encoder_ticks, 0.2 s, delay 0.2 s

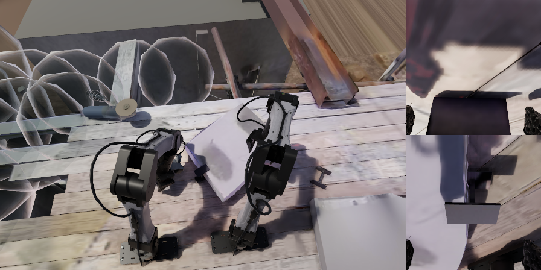R joints -26 107 94 -91 -3 15, 262 -277 135, -22 16 -96, -66 -75 2, 85. L joints -19 111 67 -68 -19 38, 250 136 22, -23 42 -88, -88 -48 0, 84. Camera -111 -38 932, 52 -4 -85, -10 -99 -2
1749,3271,3116,1008,2019,2216,85,1837,3307,2811,1273,1831,2483,84

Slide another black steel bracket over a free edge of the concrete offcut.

1749,3271,3116,1008,2019,2216,86,1837,3307,2810,1274,1830,2483,44
